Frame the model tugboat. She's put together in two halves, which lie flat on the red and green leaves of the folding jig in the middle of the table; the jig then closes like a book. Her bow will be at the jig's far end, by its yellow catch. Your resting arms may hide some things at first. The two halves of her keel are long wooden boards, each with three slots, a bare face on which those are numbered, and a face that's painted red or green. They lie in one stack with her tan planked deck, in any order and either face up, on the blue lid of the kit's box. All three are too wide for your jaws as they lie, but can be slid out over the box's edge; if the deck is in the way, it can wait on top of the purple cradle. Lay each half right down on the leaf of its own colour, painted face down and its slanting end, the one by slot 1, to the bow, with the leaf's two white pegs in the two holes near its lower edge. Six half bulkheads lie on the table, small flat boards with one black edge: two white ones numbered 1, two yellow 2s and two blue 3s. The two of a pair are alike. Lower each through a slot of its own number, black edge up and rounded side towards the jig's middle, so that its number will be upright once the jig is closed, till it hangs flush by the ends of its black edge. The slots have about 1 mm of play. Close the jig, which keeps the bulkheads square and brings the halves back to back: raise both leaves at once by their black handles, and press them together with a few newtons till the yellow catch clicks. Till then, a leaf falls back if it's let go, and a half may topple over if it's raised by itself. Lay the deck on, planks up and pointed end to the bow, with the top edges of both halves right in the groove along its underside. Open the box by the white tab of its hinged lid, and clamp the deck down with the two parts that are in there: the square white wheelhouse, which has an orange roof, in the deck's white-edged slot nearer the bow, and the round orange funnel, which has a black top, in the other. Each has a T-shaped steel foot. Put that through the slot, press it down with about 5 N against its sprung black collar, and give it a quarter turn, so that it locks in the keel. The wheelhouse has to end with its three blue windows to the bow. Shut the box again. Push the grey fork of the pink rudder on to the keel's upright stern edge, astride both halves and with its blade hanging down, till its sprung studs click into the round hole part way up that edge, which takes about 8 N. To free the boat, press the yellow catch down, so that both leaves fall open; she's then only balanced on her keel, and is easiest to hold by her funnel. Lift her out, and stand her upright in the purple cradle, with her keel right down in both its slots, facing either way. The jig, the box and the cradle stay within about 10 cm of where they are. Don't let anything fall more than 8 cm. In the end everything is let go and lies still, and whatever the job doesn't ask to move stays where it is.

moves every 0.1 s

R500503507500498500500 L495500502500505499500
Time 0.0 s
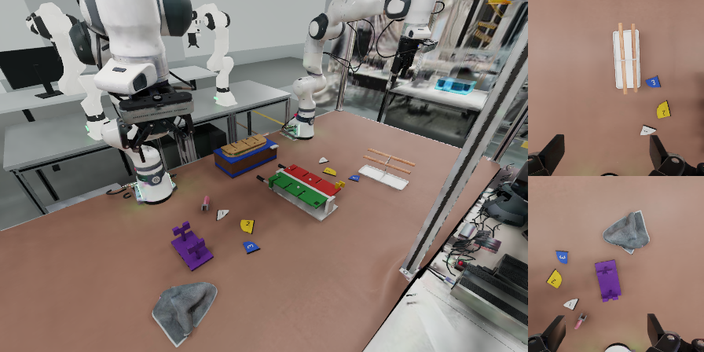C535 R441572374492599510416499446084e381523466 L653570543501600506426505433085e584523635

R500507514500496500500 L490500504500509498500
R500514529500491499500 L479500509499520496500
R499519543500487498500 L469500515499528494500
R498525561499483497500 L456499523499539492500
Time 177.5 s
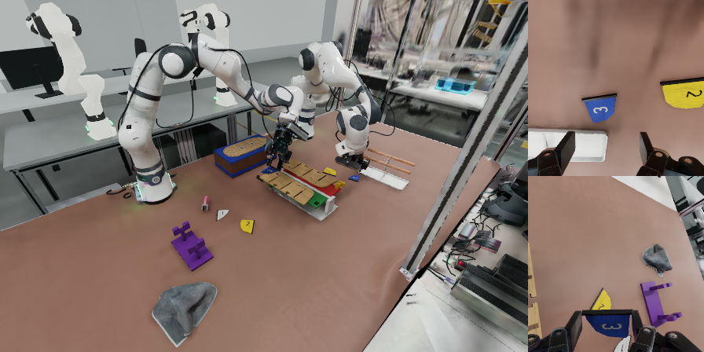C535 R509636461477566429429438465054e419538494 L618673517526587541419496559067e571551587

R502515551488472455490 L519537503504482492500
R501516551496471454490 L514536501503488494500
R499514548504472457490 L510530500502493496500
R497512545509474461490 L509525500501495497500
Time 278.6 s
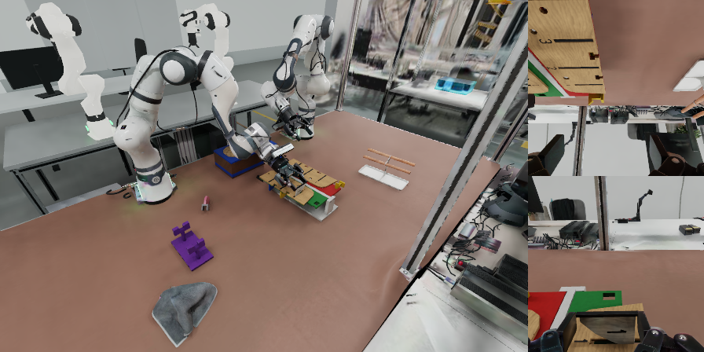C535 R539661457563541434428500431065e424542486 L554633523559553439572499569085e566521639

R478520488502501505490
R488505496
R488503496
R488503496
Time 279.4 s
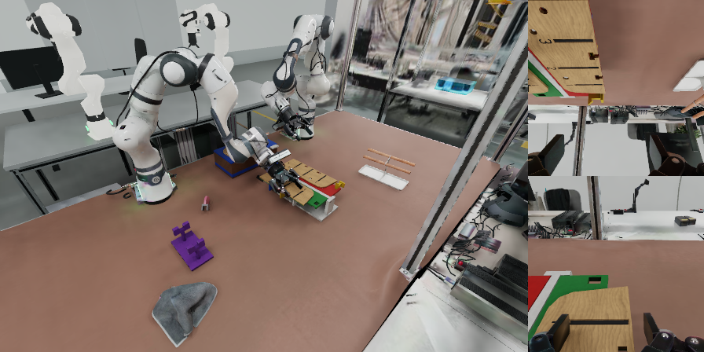C535 R535666455562544434428499431078e425543485 L554633523559553439572499569085e566521639

R498493499
R499492500
R499492500
R499492500
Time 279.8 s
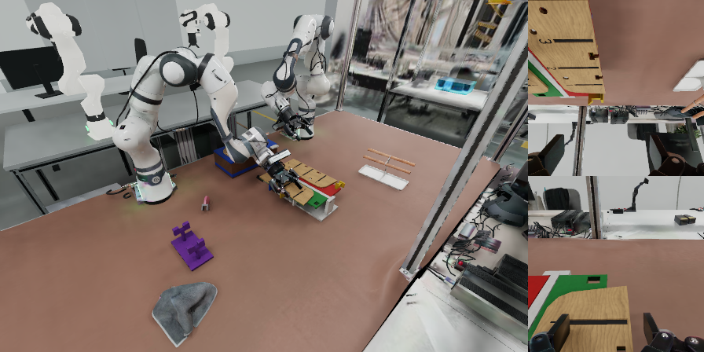C535 R535666455561544435427499431078e425542485 L554633523559553439572499569085e566521639

R499492500
R500492501
R502493502
R502495502
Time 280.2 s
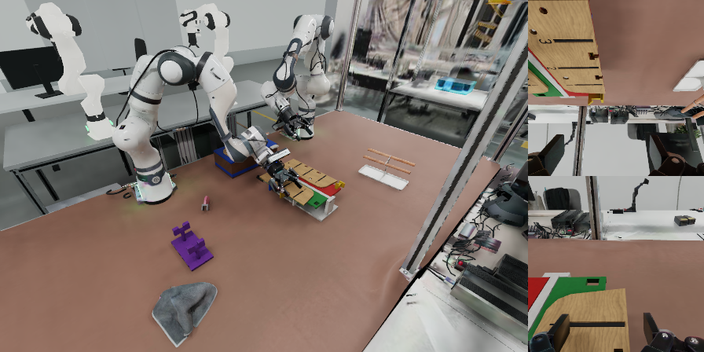C535 R534664454562544435428499431077e424541484 L554633523559553439572499569085e566521639

R502498502
hold
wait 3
R500493500 L499501505501497503500
R500485500 L498502510502494507500
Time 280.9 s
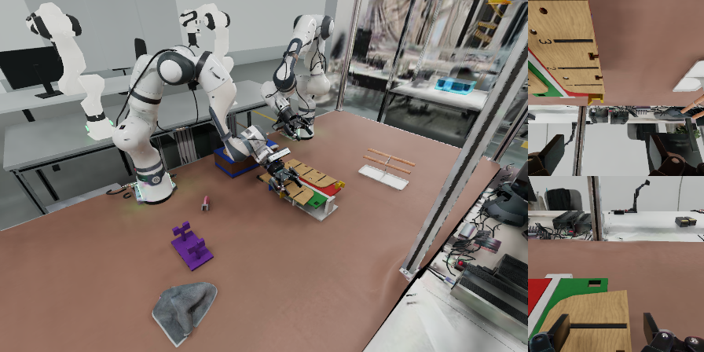C535 R535663455562544435428498430077e423541484 L554633524559553440571499570085e566521639

R495471498500502502500 L496505521504486515500
R489460497502504504500 L493506529505480522500
R475455494504508511500 L486508538506474531500
R462455491506511516500 L479510542507470537500
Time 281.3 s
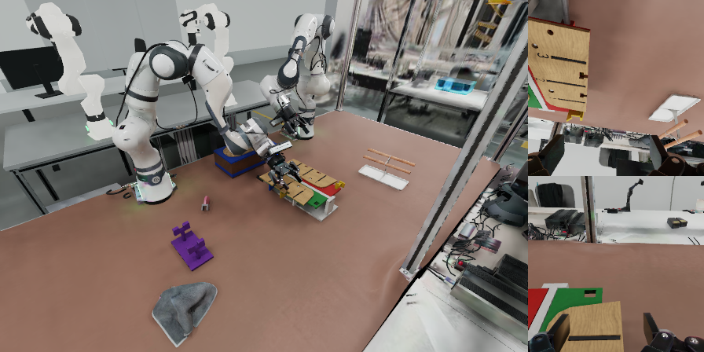C535 R532654454555549432424494435077e417536484 L552636534558569457553508584085e568521643

R448462495511512522500 L470511542509468542500
R440470501515512525500 L464512542510467544500
R436482514521508527500 L457511538510466544500
R436491524526504528500 L452510535510465543500
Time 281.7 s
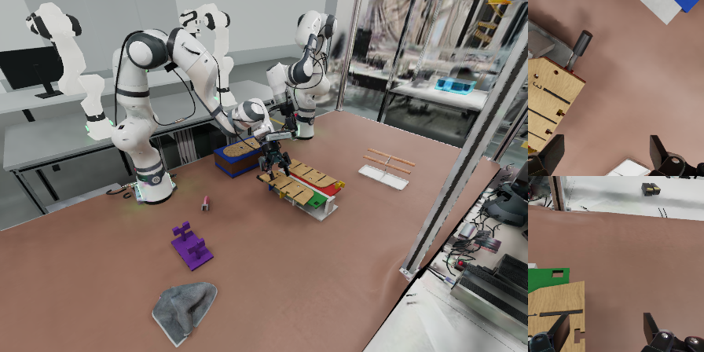C535 R515646455529572437420482443077e403528483 L541640548532593484516512598085e573520648

R440500536531499525500 L448507529511464543465
R445505543534496522500 L445505523511463542465
R453508550537492517472 L446501514512460542466
R459509554539490513472 L447498507513458541481
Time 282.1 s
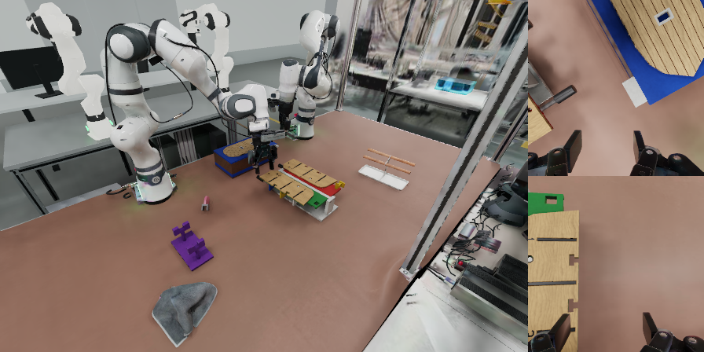C535 R499647469509595470427486433068e391523483 L524641557490599503475495597053e577520650

R468508556540489506474 L452495497514455540500
R475506556540489501489 L457494489515452539500
R483504551539490494500 L468497478516448536500
R489502547538492490500 L478501470517445533500
